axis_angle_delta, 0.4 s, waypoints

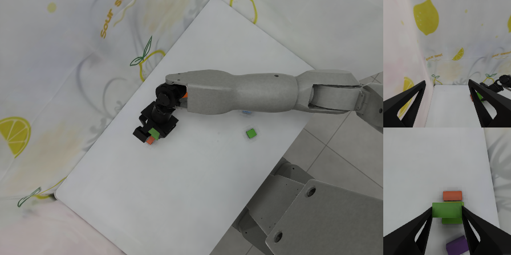R 531 61 73, 0 58 -81, 100 0 -1, 57. L 353 332 433, 99 0 -11, 0 -100 0, 89. Camera 406 17 839, 4 -6 -100, -79 -61 0

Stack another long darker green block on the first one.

right position: 1.7 -4.5 -1.9; rotation: -0.85 0.01 0.53 0.8; gripper: 1.7
left position: 0.0 0.0 0.0; rotation: 0.83 -0.17 0.53 0.1
